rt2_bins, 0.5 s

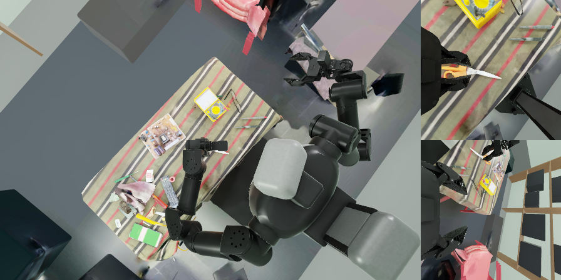R 264 -453 213, 76 28 -58, 36 -93 2, 92. L 323 45 14, -16 -12 -98, -62 79 1, 26. Camera 262 108 1392, 6 -8 -100, -79 -62 0

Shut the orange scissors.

0 128 128 128 128 128 128 0 128 136 127 129 127 232 213
